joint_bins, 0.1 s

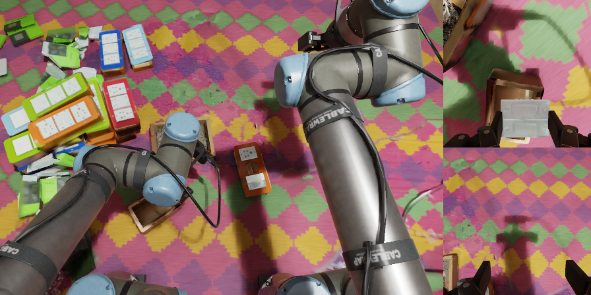R joints -80 -80 -100 -64 86 8, 548 -287 410, 47 0 -88, 2 -100 1, 88. L joints -99 -81 -133 -69 101 32, 283 99 104, -18 18 -97, -67 -74 -2, 56. Camera 25 -36 974, 42 -2 -91, 1 -100 2

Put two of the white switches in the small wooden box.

128 128 128 128 128 128 255 132 131 124 130 131 139 103
